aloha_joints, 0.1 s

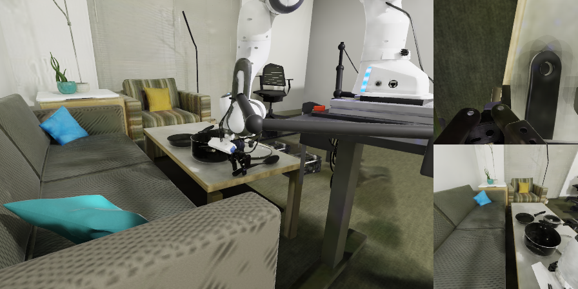R joints 51 81 -12 -100 32 172 109, 401 214 16, -1 -19 -98, 100 -6 0, 59. Camera -296 935 449, 73 -62 -30, -64 -76 0
[0.890, 1.415, -0.215, -1.753, 0.553, 2.999, 1.897, 0.67]

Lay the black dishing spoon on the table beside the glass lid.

[0.893, 1.401, -0.216, -1.768, 0.553, 3.000, 1.894, 0.67]
